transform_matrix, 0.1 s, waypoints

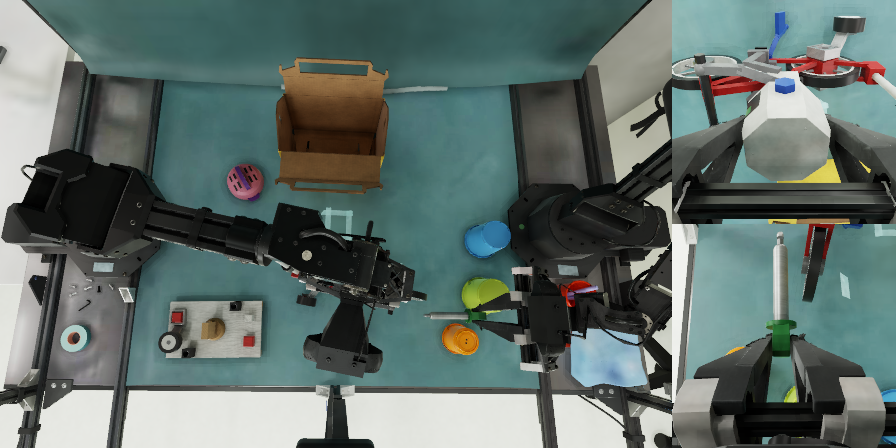R -172 -248 158, 0 68 -73, 100 -1 -1, 11. L -113 -30 207, 0 -1 -100, 19 98 -1, 58. Camera -152 -1 784, 21 0 -98, 0 -100 0
right matrix: 0.018 1.000 0.002 -0.172 0.729 -0.014 0.684 -0.248 0.684 -0.010 -0.729 0.158; gripper: 0.011
left matrix: -0.982 0.187 0.002 -0.113 0.187 0.982 -0.014 -0.030 -0.004 -0.013 -1.000 0.207; gripper: 0.058

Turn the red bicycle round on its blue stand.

right matrix: 0.011 1.000 -0.002 -0.172 0.734 -0.007 0.679 -0.248 0.679 -0.009 -0.734 0.157; gripper: 0.000
left matrix: -0.733 0.680 -0.007 -0.114 0.680 0.733 -0.004 -0.027 0.002 -0.008 -1.000 0.204; gripper: 0.017
